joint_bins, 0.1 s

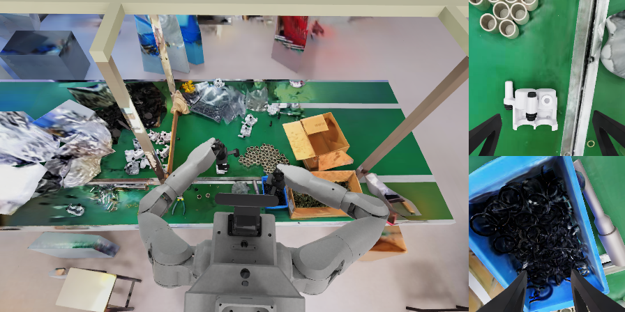R joints -61 -55 89 107 28 15 73, 482 -196 99, 0 0 -100, 34 94 0, 43. L joints 41 31 -51 -84 -23 45 79, 624 89 113, 4 -26 -97, -99 -14 0, 89. Camera -108 38 1422, 51 0 -86, 3 -100 2

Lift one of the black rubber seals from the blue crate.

128 128 128 128 128 128 128 124 128 127 128 130 128 127 128 255
